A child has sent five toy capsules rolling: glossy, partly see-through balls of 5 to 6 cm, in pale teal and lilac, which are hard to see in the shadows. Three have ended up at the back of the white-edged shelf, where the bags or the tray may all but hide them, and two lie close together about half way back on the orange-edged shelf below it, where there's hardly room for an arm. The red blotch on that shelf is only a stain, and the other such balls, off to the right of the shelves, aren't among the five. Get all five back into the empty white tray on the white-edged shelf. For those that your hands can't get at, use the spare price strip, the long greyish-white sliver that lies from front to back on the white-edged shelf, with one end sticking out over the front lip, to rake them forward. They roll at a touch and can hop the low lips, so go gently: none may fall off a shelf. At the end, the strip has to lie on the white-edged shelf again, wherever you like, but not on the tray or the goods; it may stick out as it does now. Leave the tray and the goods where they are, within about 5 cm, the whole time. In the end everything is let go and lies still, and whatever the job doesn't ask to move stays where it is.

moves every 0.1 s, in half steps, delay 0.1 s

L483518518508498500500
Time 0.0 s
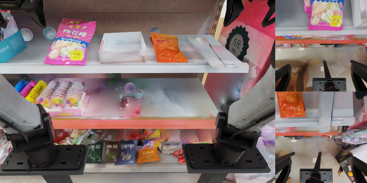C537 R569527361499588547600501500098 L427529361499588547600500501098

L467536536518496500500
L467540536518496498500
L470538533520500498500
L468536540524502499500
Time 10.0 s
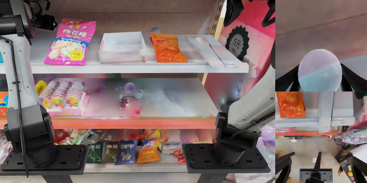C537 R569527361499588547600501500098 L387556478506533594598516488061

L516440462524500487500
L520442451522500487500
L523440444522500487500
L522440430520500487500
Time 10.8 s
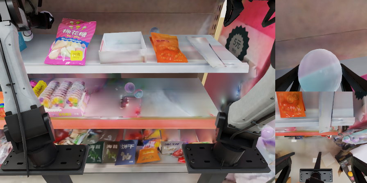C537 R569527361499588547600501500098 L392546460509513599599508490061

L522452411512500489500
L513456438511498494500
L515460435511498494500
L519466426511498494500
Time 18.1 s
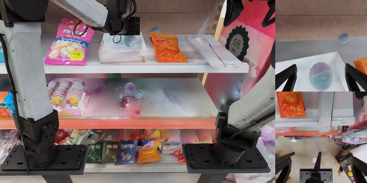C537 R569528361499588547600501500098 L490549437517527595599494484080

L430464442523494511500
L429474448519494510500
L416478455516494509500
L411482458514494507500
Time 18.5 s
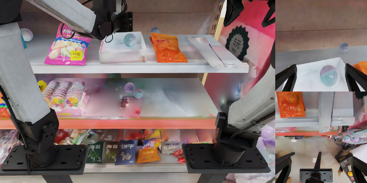C537 R569528361499588547600501500098 L480540429513510599599497487080

L411484458511494506500
L442492468507500505500
L443500474505500505500
L433510476503500503500
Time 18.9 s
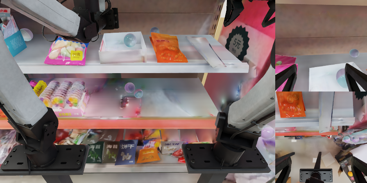C537 R569528361499588547600501500098 L469535426508504600600498492080

L417512475502498502500
L415508476504498499500
L420508479504500499500
L420514481502500498500
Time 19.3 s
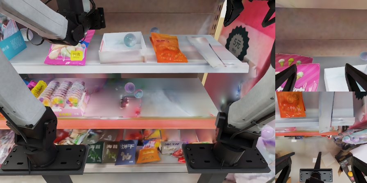C537 R569528361499588547600501500098 L453534425502499600600497498080

L449516482
L451518484497504497500
L443518484499502494500
L423518484499498494500
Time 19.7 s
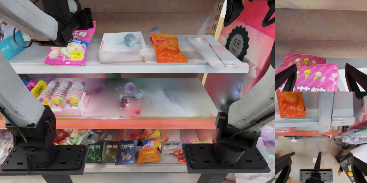C537 R569528361499588547600501500098 L441535425499498600600495501080

L448522485497502495500
L451522490497504495500
L444522496496502493500
L426526500496500493500
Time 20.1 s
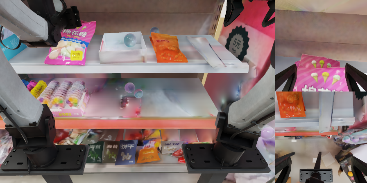C537 R569528361499588547600501500098 L429534425495496600600492505080

L451522499496502493500
L451510502499504494500
L444500506501504494500
L424496510501500494500
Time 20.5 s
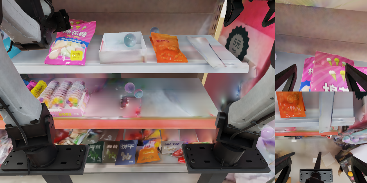C537 R569528361499588547600501500098 L420537425492498600599489508080

L450496505501502494500
L453496510499504494500
L445498518499504494500
L429502524497500495500
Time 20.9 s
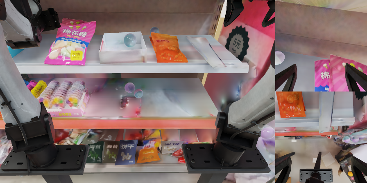C537 R569528361499588547600501500098 L407536428489498599598485511080

L434510535493498495500
L440510544491498498500
L445506547491498498500
L453508555492496502500
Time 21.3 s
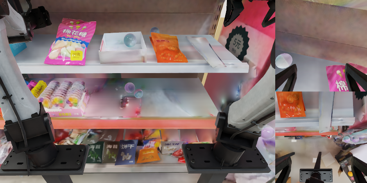C537 R569528361499588547600501500098 L397538435486502599598483514080

L465508565493492504500
L470514570491490504500
L473518571491486506500
L479518574492484508500
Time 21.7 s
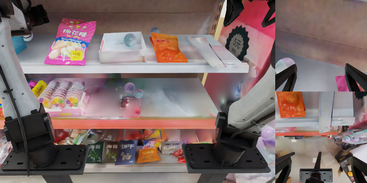C537 R569528361499588547600501500098 L390539447482505598597484519080

L478522576490480508500
L482518551492484508500
L473518547492482508500
L464520553489478506500
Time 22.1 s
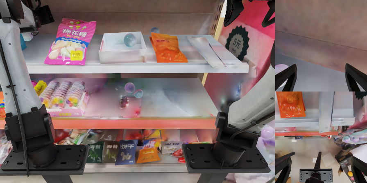C537 R569528361499588547600501500098 L387542459475509596596486526080

L464520553491480506500
L460528552489478505500
L448528550487474505500
L456518534491478504500
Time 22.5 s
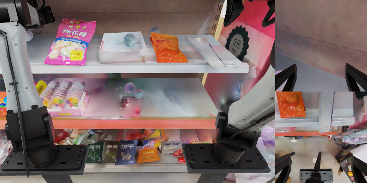C537 R569528361499588547600501500098 L382546469465513593593489536080

L450518525491472504500
L444518525486468503500
L441516519484460501500
L444518508482456500500
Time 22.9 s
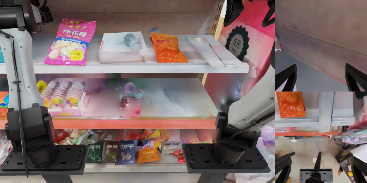C537 R569528361499588547600501500098 L373548475452518586586492550080

L456512493483454498500
L461506482485452495500
L469504470487452495500
L474504465491452496500
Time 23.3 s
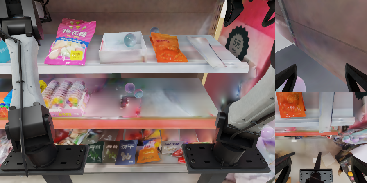C537 R569528361499588547600501500098 L367550475434529569572498570080

L482510463493458495500
L488514464493464495500
L491516469493470495500
L493512479498478498500
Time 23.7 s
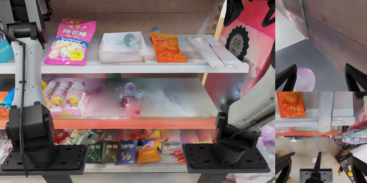C537 R569528361499588547600501500098 L365550470423534554558501581080

L496510480498482498500
L498514480495484497500
L500516480495482497500
L500516482495484497500
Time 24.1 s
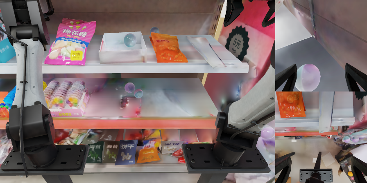C537 R569528361499588547600501500098 L365550467419535548551501586080

L501516487496488499500
L500514492498494498500
L499512494
L499512494
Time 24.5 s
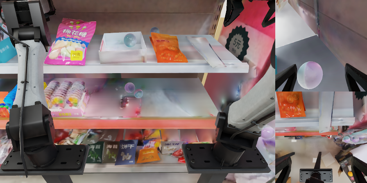C537 R569528361499588547600501500098 L365551466418535545548501588080

L499512494
L499514494
L499514496
L499514496
L499512496
L501512496
L502506498
